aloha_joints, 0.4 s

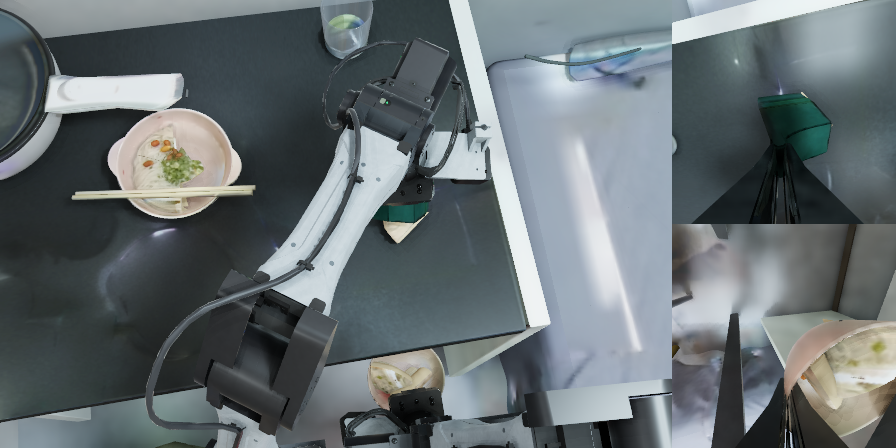R joints 88 89 19 -20 18 -4, 59 -38 -50, 31 -1 -95, 95 4 31, 4. L joints -34 111 95 -61 7 61, 341 -62 130, 12 -22 -97, -99 8 -15, 8. Camera 28 70 1004, 28 -4 -96, -13 -99 0
[-0.587, 1.940, 1.660, -1.060, 0.115, 1.069, 0.08, 1.536, 1.546, 0.323, -0.346, 0.318, -0.072, 0.04]

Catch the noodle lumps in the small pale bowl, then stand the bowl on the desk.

[-0.572, 1.978, 1.707, -1.069, 0.103, 1.087, 0.00, 1.536, 1.546, 0.323, -0.346, 0.318, -0.072, 0.00]
